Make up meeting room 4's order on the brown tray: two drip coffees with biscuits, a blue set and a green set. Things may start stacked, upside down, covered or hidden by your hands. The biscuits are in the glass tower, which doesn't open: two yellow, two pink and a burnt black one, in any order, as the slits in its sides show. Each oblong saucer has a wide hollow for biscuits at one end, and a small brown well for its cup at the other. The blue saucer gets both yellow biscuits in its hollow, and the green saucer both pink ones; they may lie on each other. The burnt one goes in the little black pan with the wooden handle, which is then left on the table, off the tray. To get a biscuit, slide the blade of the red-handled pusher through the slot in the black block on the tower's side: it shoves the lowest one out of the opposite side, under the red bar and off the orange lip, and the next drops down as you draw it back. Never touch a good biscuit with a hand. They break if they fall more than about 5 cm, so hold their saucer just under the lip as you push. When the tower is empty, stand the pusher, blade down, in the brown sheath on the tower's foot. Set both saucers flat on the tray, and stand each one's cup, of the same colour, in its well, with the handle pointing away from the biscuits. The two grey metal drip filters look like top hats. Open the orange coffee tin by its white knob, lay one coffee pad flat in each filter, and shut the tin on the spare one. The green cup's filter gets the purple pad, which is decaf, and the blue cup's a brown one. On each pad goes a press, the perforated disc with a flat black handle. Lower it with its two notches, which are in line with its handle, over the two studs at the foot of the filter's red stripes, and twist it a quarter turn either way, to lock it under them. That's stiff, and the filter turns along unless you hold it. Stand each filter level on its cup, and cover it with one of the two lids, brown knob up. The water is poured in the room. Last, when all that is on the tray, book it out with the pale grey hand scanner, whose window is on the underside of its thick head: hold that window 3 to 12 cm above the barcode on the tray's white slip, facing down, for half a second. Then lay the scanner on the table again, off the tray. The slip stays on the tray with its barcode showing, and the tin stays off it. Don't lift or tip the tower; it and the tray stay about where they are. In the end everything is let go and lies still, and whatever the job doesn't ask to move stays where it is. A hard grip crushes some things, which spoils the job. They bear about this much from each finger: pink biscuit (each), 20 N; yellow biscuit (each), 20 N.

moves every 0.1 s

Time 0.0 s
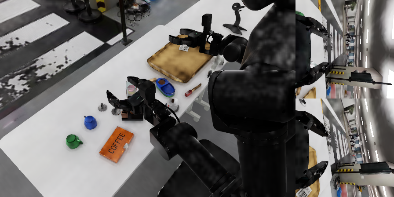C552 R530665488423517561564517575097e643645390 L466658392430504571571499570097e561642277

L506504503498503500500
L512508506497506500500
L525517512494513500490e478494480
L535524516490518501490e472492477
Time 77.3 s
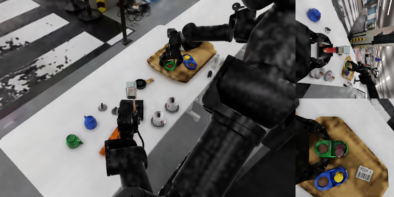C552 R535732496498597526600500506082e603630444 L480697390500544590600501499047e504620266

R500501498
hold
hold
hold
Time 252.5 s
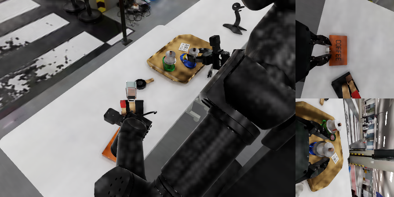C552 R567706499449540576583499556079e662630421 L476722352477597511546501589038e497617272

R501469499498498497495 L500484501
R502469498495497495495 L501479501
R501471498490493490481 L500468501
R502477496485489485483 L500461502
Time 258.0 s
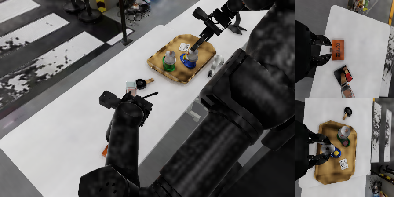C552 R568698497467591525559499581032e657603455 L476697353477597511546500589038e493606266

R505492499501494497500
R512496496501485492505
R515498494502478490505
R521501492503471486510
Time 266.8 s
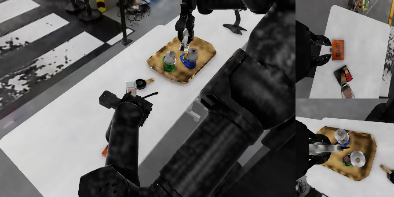C552 R558697513512599508410507543030e620608463 L476697353477597511546500589038e493606266

R504461463494506498490
R515463462496507497490
R520466461497506497490
R530476461497505498490
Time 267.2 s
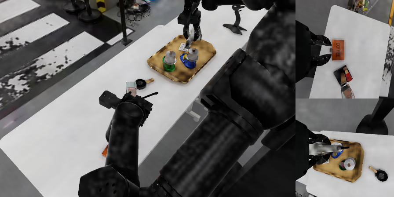C552 R565683498516599500415514552030e632604464 L476697353477597511546500589038e493606266

R536482463498505498490
R544496467500505498490
R545506470501504499490
R547522478502504498490
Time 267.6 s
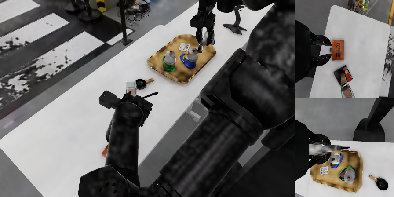C552 R579681486517599498419515557030e647597463 L476697353477597511546500589038e493606266

R545531485503504499490
R541541491504503499490
R538547496505503499490
R532552500507503500490
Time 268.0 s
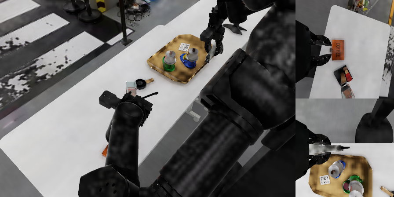C552 R595698484515599506422508562030e655594460 L476697353477597511546500589038e493606266

R530553504508503500490
R523550504506502501490
R518546504505502501490
R512534504504501501490
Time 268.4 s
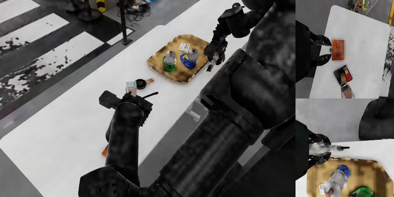C552 R602717486513598514424501565030e655600457 L476697353477597511546500589038e493606266

R508526501
R504515502
R502509501
R501504500501500500526
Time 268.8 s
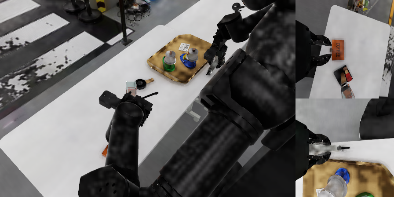C552 R603723487513598515424500565031e654604456 L476697353477597511546500589038e493606266

R501503499501500500526
R501502499501500500524
R501501499500500499511
hold
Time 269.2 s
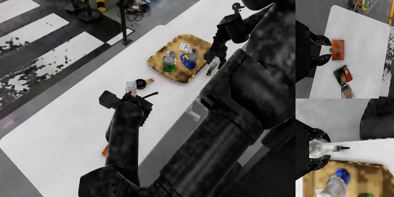C552 R603723486514598515425500566055e654604456 L476697353477597511546500589038e493606266

hold
hold
hold
R500496501
R500492501
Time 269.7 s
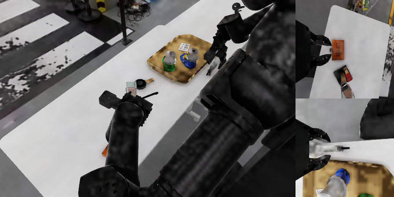C552 R604722486514598516424500565055e654603456 L476697353477597511546500589038e493606266

R500482500
R500474500
R499462501
R499455501
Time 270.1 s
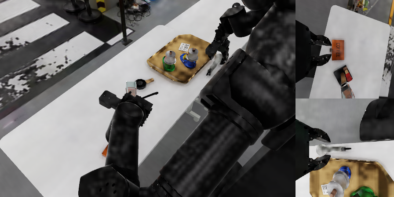C552 R604711486514598515425501566055e657595458 L476697353477597511546500589038e493606266

R499452502
R498454501
R498465500
R498474500
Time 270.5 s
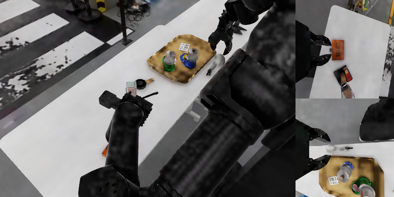C552 R604695486514598516425500566055e660584459 L476697353477597511546500589038e493606266

R500487499
R500495501
hold
hold
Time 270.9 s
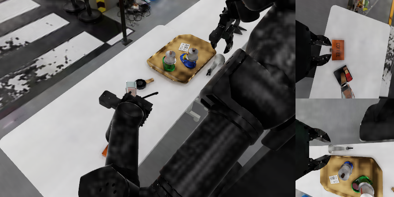C552 R604693486514598516424500565055e660582459 L476697353477597511546500589038e493606266

hold
hold
hold
hold
